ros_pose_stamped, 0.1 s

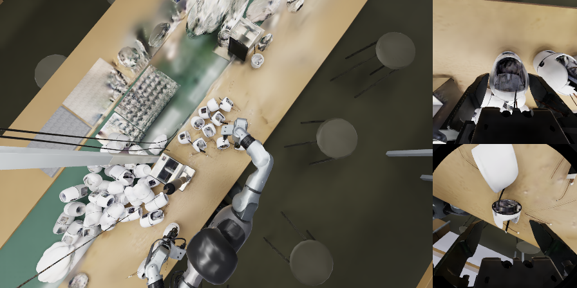R 167 -362 94, -21 18 -96, 39 -89 -25, 81. L 143 224 102, 2 1 -100, -8 100 1, 67. Camera 202 -209 997, 5 -7 -100, -79 -61 0
right_pose: {position: {x: 0.1673, y: -0.3619, z: 0.0936}, orientation: {x: -0.967, y: -0.213, z: 0.084, w: 0.109}}
right_gripper: {position: 0.0810}
left_pose: {position: {x: 0.1434, y: 0.2237, z: 0.1023}, orientation: {x: -0.039, y: 0.999, z: 0.004, w: 0.008}}
left_gripper: {position: 0.0669}

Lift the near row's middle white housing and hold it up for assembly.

right_pose: {position: {x: 0.1646, y: -0.3573, z: 0.0690}, orientation: {x: -0.970, y: -0.201, z: 0.078, w: 0.112}}
right_gripper: {position: 0.0817}
left_pose: {position: {x: 0.1439, y: 0.2233, z: 0.0955}, orientation: {x: -0.040, y: 0.999, z: 0.005, w: 0.008}}
left_gripper: {position: 0.0818}
